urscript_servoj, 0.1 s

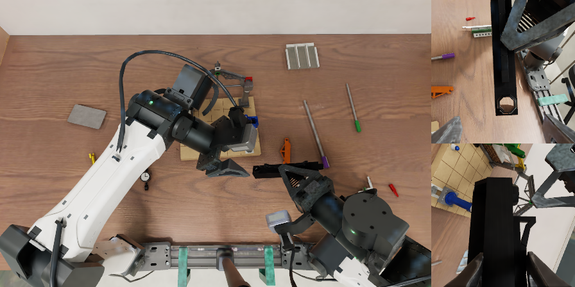R joints 45 29 45 -45 7 -97, 176 -117 271, 73 49 -47, 27 42 86, 30. L joints -33 89 83 -66 57 56, 205 -33 270, -28 -81 -52, -96 20 20, 60. Camera 62 32 784, 33 -1 -94, 0 -100 0
servoj([0.7909, 0.5020, 0.7923, -0.7892, 0.1283, -1.6975]) # right
rq_move(171) # right
servoj([-0.5715, 1.5536, 1.4462, -1.1517, 0.9975, 0.9705]) # left
rq_move(88) # left

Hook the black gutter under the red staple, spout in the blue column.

servoj([0.7859, 0.4921, 0.7749, -0.7775, 0.1371, -1.6975]) # right
rq_move(255) # right
servoj([-0.5715, 1.5536, 1.4462, -1.1517, 0.9987, 0.9705]) # left
rq_move(87) # left
